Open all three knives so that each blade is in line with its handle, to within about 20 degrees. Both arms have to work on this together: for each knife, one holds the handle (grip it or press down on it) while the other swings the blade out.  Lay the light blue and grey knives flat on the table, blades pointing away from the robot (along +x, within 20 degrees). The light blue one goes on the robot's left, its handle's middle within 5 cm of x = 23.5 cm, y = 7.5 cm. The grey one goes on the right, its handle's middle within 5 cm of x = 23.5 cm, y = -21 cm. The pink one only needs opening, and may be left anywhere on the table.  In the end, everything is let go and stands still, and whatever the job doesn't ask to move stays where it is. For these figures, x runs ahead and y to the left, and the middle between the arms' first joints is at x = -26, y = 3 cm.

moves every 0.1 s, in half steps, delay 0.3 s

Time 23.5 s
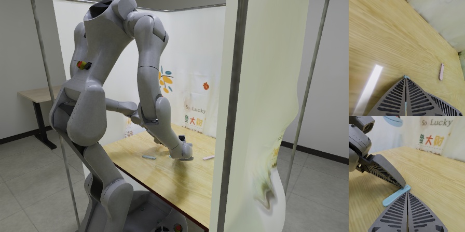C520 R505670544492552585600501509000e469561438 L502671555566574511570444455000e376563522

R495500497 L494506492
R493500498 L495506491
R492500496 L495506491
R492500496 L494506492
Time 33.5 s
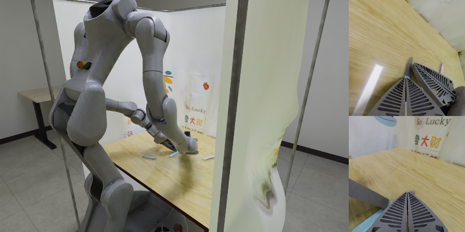C520 R514671560493552585600501508000e475565450 L502671555566574511570444455000e376563522

R496496495 L495506494
R499496496 L495506494
L494506492
L495506491
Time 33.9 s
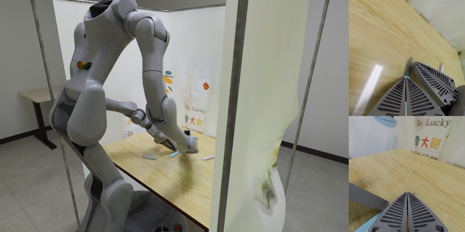C520 R514670560492551585600501509000e475565449 L502671555566574511570444455000e376563522

L496506493
L495506494
L494506492
L494506492
L495506494
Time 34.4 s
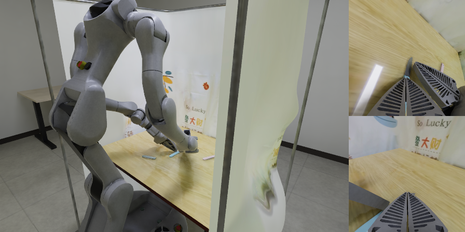C520 R514670560492552585600501509000e475564448 L502671555566574511570444455000e376563522

L495506494
R499496498498500501540 L497500497
R499494498498500501540 L500494500
R498486494496504501529 L496484501
R497482490493508504507 L493472501
R489480483485518507500 L469462492503498500500
R484480482478528508500 L447454487506498500500
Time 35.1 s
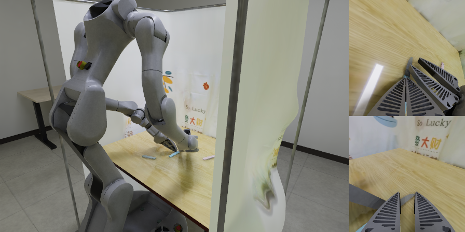C520 R513667559493554584600502507040e471563444 L502669555566575510570445455000e373562520

R469482479472536510500 L418458475510496505500
R466486476471540512500 L399466468514496507500
R458492478471544512500 L385476464518494506500
R456498482472548510500 L380482463519492507500
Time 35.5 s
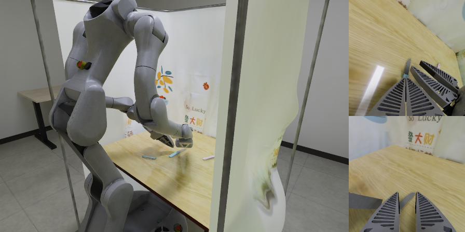C520 R512664556504565576599507489041e461560440 L493661554565575515571448454000e365557514

R459502485475548508500 L381488459518492509500
R463508490477548507500 L384492462519494510500
R475504498488528505500e460484542 L428498474512496505500e470454465
R485498507497508503500e501502502 L476502484e494480481
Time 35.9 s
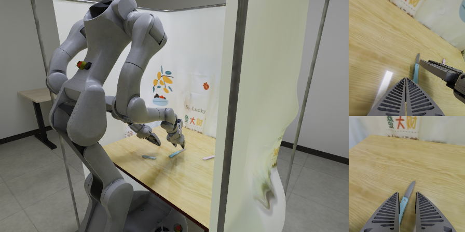C520 R505664551522579557590507456041e444555444 L470657548560575528576458451000e352546503

Re518510484 L499498496e502496493
R500504503493514498500 L468498493507498502500
R500504503494514500500e493498519 L469498495507498502500e488482489
R492498512e507504502 L485502489e495492494
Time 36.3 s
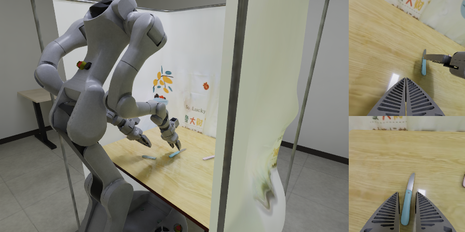C520 R501665550528584548582505443041e436552451 L460657545557575535578464450000e346538497

R502498506e518510487 Le500498500
R498504504493514498500 L470500489505498503500
R498508501490518498500 L458502488508496504500
R492502512497510500500e499502517 L471504488e494486492
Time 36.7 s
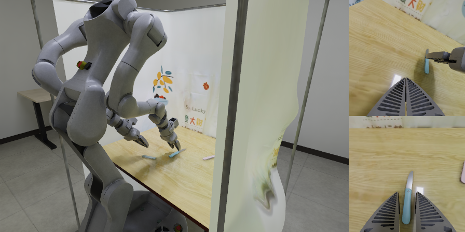C520 R500666550529585545579505440041e436553452 L457657544556575536579465450000e345536496

R499502508499508498500 L481502493503500500500
R505500506 L489500496
R501496510 L496502495
R502494509
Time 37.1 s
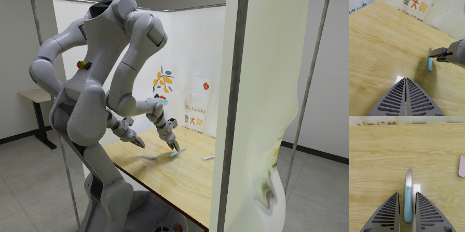C520 R500668549533586538573502432041e436553455 L450658543554574540581469450000e343534495

R502496509
R501496507 L503496500
R501496507 L503496500
R500496506
